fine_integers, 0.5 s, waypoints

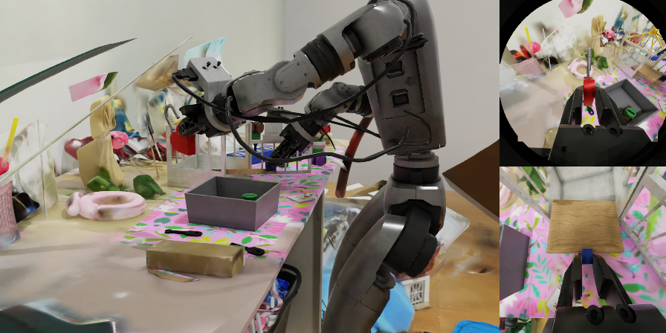R 228 -35 51, 65 11 -75, -10 -97 -23, 14. L 284 314 186, 77 -49 -42, -54 -84 0, 16. Camera -66 1226 368, 26 -94 -24, -96 -26 0
22776,-3464,5093,-27645,2548,-10124,1381,28389,31444,18576,23280,-6786,14828,1595

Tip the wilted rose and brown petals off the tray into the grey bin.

23039,-3105,2532,-29334,950,-11726,0,28388,31443,18573,23270,-6777,14833,0
